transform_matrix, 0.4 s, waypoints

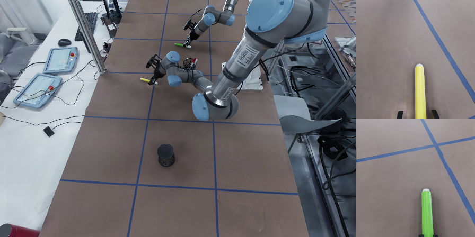R 405 -322 17, 55 -15 -82, -27 -96 0, 14. L 624 85 17, 55 -16 -82, -28 -96 -1, 38. Camera 369 1098 1067, 4 -56 -83, -100 -5 -1
right matrix: 0.790 -0.270 0.551 0.405 -0.221 -0.963 -0.155 -0.322 0.572 0.000 -0.820 0.017; gripper: 0.014
left matrix: 0.788 -0.282 0.548 0.624 -0.235 -0.959 -0.155 0.085 0.569 -0.007 -0.822 0.017; gripper: 0.038

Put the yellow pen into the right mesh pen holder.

right matrix: 0.789 -0.270 0.551 0.405 -0.222 -0.963 -0.154 -0.322 0.573 -0.001 -0.820 0.017; gripper: 0.007
left matrix: 0.787 -0.278 0.552 0.628 -0.228 -0.961 -0.158 0.083 0.574 -0.002 -0.819 0.019; gripper: 0.006
